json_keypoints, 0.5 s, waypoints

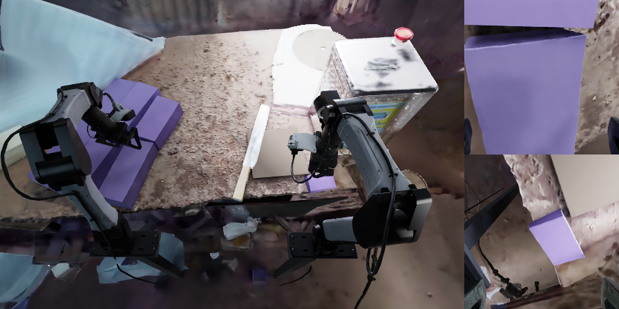R 204 -282 174, -1 0 -100, 97 -25 -1, 81. L 310 336 102, -5 -32 -95, -27 -91 32, 97. Camera -170 -34 885, 49 1 -87, 1 -100 -1
{"right": {"points": [205.3, -281.9, 294.3, 155.3, -269.3, 174.7, 253.1, -295.0, 173.9]}, "left": {"points": [316.6, 374.3, 215.8, 294.4, 282.5, 121.2, 326.6, 388.9, 83.4]}}

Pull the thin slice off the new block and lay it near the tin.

{"right": {"points": [205.7, -281.8, 294.3, 155.6, -269.1, 174.6, 254.5, -294.9, 174.1]}, "left": {"points": [319.7, 358.9, 186.3, 299.5, 267.4, 90.8, 332.3, 374.8, 54.0]}}
